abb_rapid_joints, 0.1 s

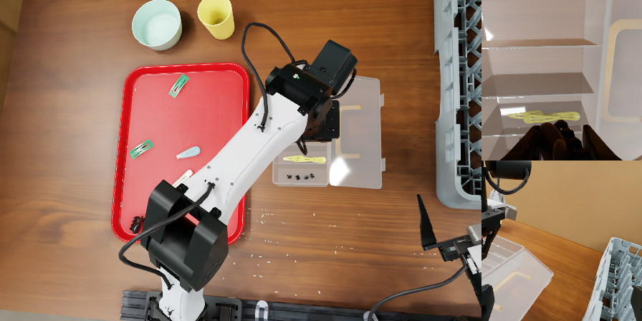R joints -2 2 2 0 -21 -13, 237 -194 206, 94 34 -2, 34 -92 22, 94. L joints -31 121 101 -65 -1 -33, 362 19 97, 7 -5 -100, 1 -100 5, 29. Camera 149 3 869, 19 19 -96, 5 -98 -18
T_ROB_R: MoveAbsJ [-2.2,2.2,1.8,0.3,-21.2,-13.4], vmax, fine, tool0;
T_ROB_R: g_MoveTo 94.0;
T_ROB_L: MoveAbsJ [-31.0,121.5,101.3,-64.5,-0.6,-32.6], vmax, fine, tool0;
T_ROB_L: g_MoveTo 29.4;

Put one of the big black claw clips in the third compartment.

T_ROB_L: MoveAbsJ [-30.7,123.6,101.0,-64.2,-0.4,-32.4], vmax, fine, tool0;
T_ROB_L: g_MoveTo 26.5;
